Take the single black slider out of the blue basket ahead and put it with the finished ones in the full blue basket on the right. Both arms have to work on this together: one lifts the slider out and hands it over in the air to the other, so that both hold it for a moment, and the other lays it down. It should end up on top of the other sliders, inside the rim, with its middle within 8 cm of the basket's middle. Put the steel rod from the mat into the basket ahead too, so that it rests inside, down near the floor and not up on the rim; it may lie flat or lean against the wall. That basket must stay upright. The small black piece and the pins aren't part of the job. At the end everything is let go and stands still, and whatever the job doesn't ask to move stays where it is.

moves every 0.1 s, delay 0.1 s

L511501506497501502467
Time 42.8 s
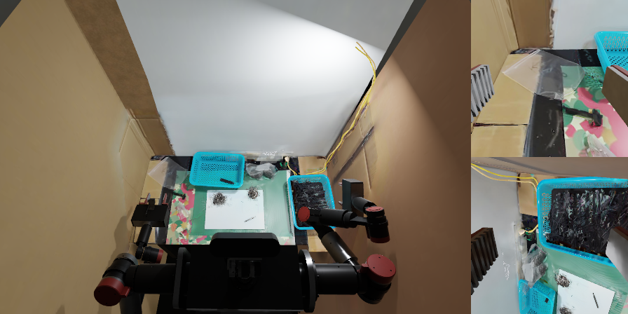C559 R602763367503584554502554416070e564757342 L402799383502537593600502497070e398786244

L521504512494502504467
L537504520490508507477
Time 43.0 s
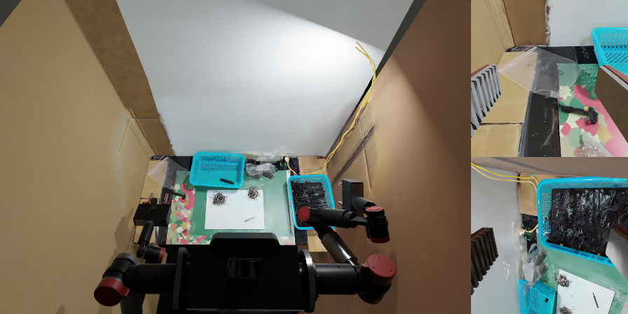C559 R602763367503584554502554416070e563757342 L405800384503540592600503496055e398788248

L548505525486514510489
L549504527485518510495
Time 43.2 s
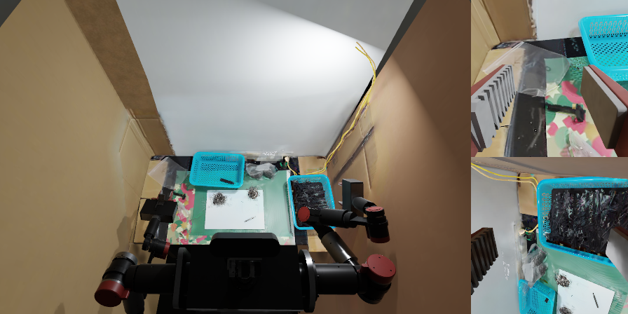C559 R602763367503584554502554416070e563757342 L415801388507548587599508488042e398792259

L548504527485520510500
L545504526486520510500
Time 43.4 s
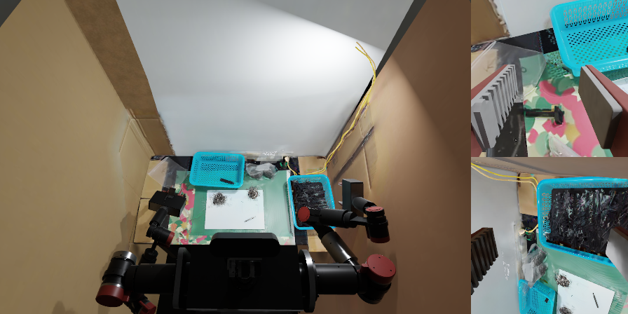C559 R602763367503584554502554416070e563757342 L426802393515559579595513472039e395796277

L544504525486521509500
L542504524487521508500
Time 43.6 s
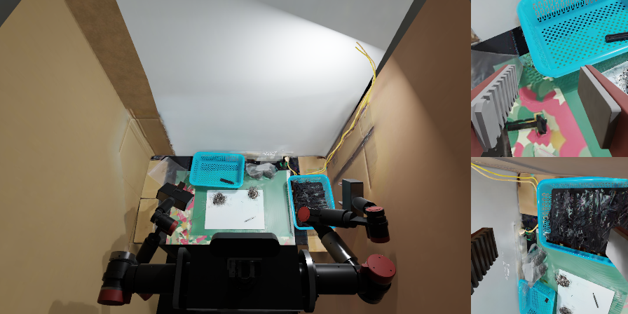C559 R602763367503584554502554416070e563757342 L436804398523568569589515456039e393795295

L541503524487522508500
L539505523487522508500e506470569
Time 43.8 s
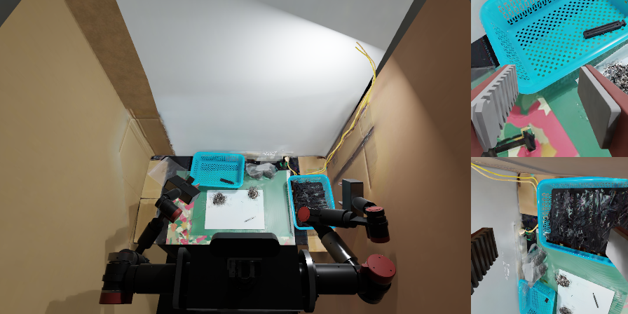C559 R602763367503584554502554416070e563757342 L445806402529576558579515440039e393791311

L538505522488522508500
L537507521489522508500
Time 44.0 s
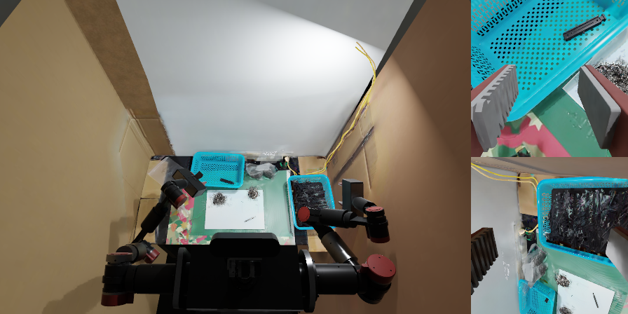C559 R602763367503584554502554416070e563757342 L454808406533583544567512427039e395784325

L537507521489523508500
L535509520489523508500
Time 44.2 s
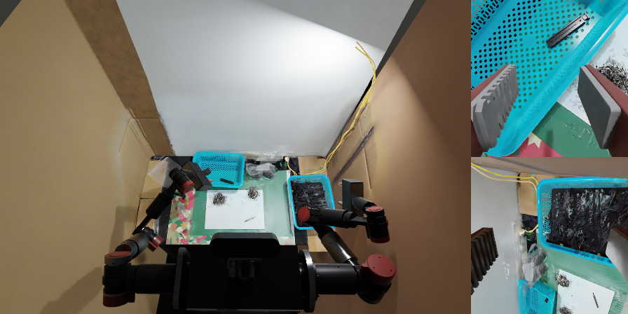C559 R602763367503584554502554416070e563757342 L462811410534589531552509415039e399777337

L534511519489522508500
L528515515492516506500
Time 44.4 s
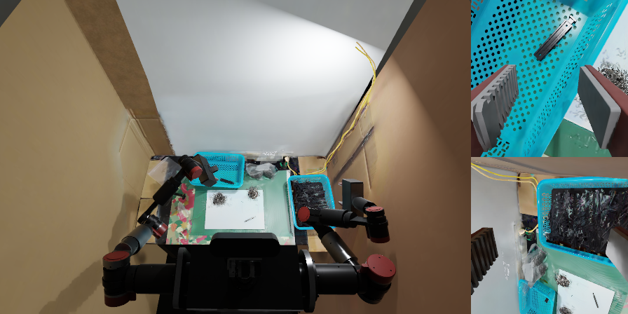C559 R602763367503584554502554416070e563757342 L469815414533593517536504407039e406768346

L523515513496510503500
L512514508498505502500
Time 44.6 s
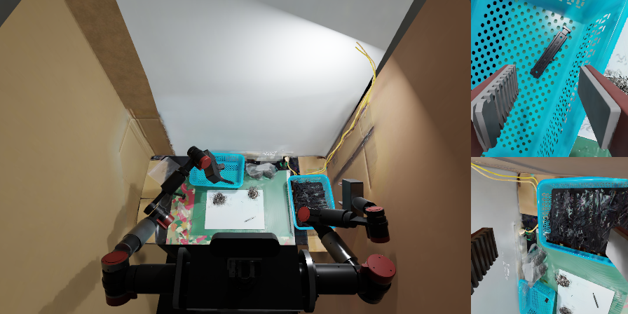C559 R602763367503584554502554416070e563757342 L475818417531595509526500403039e413760352

L505509503
L500505501
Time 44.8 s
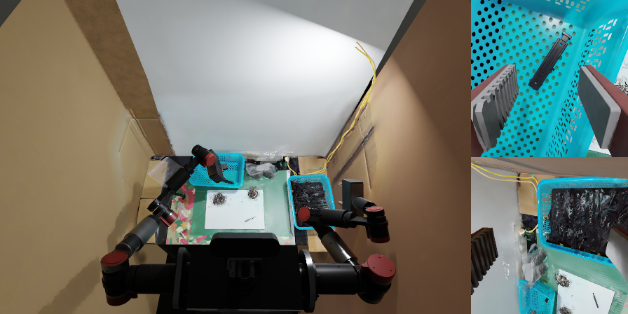C559 R602763367503584554502554416070e563757342 L477821418531595507524499403039e417758353

L498501501
L498499501
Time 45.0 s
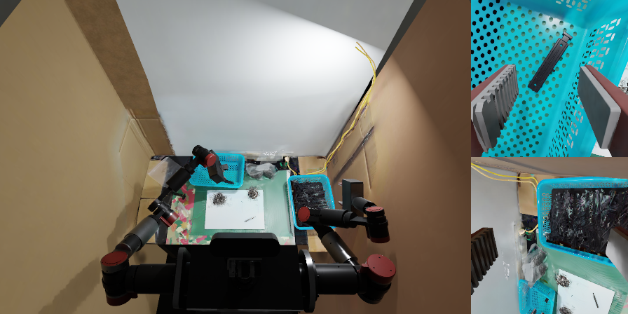C559 R602763367503584554502554416070e563757342 L478822418531595507524499403039e417757353

L498499501
L498499501
L498499501
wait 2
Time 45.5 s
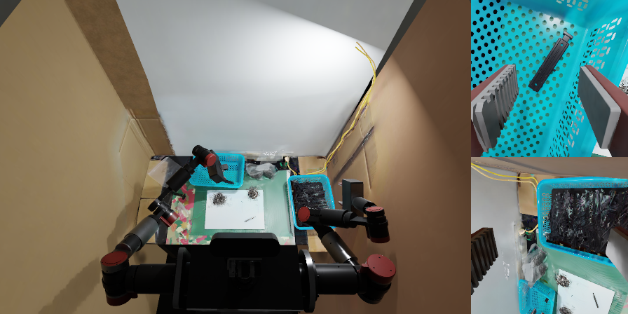C559 R602763367503584554502554416070e563757342 L478822418531595507524499403039e417757353

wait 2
L498507503501503498494
L497514507502506496494
